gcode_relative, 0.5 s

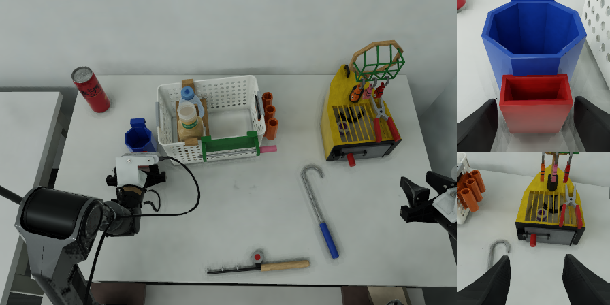R 235 -305 267, 80 17 -57, 20 -98 0, 41. L 382 272 27, 86 6 -50, 7 -100 0, 60. Camera 3 14 854, 44 3 -90, 2 -100 -3

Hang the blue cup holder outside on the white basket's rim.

T1 G91 G1 X0.0 Y0.0 Z0.0 A0.0 B0.0 C0.0 S42.4
T2 G91 G1 X2.0 Y-0.2 Z-1.0 A-0.1 B-0.2 C0.2 S31.2
